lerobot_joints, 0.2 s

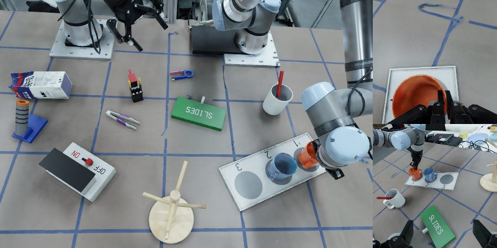R joints 95 -116 137 -150 -52 -18, 363 -39 328, 43 66 -62, 67 -69 -27, 88. L joints -76 -122 -93 -62 117 -98, 596 508 67, -23 41 -88, 93 36 -7, 6. Camera 881 -1 772, -51 8 -86, 2 100 8
{"right_j1.pos": 95.5, "right_j2.pos": -116.1, "right_j3.pos": 136.8, "right_j4.pos": -150.2, "right_j5.pos": -51.8, "right_j6.pos": -17.6, "right_grip.pos": 100, "left_j1.pos": -76.1, "left_j2.pos": -122.0, "left_j3.pos": -93.4, "left_j4.pos": -61.6, "left_j5.pos": 117.0, "left_j6.pos": -98.1, "left_grip.pos": 7}

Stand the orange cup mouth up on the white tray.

{"right_j1.pos": 95.5, "right_j2.pos": -116.1, "right_j3.pos": 136.8, "right_j4.pos": -150.2, "right_j5.pos": -51.8, "right_j6.pos": -17.6, "right_grip.pos": 100, "left_j1.pos": -76.1, "left_j2.pos": -122.2, "left_j3.pos": -93.7, "left_j4.pos": -61.2, "left_j5.pos": 117.0, "left_j6.pos": -98.1, "left_grip.pos": 0}
